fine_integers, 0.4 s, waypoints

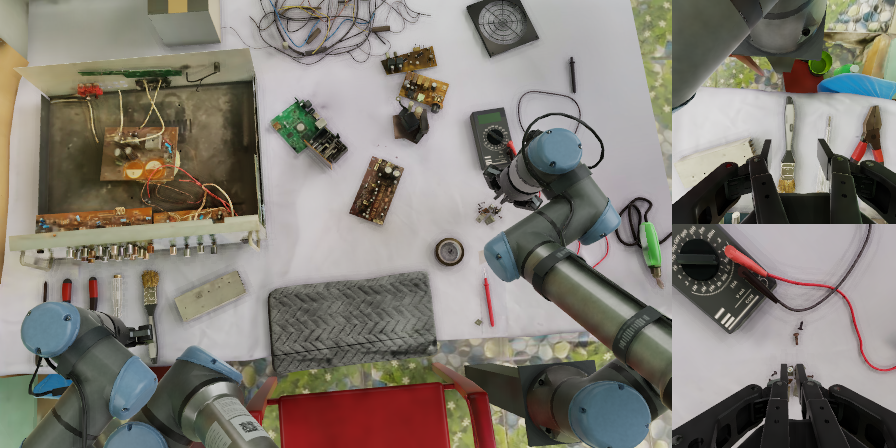R 437 -326 47, 0 0 -100, -67 -74 0, 11. L 195 440 131, -7 -1 -100, -8 100 0, 48. Camera 171 52 1222, 20 -2 -98, -8 -100 0
43675,-32610,4704,-29289,11314,-38,1064,19496,43964,13115,1246,-30665,70,4829

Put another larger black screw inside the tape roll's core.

44560,-34269,4727,-29313,11291,-2,1117,19477,43960,13115,1256,-30657,76,4814
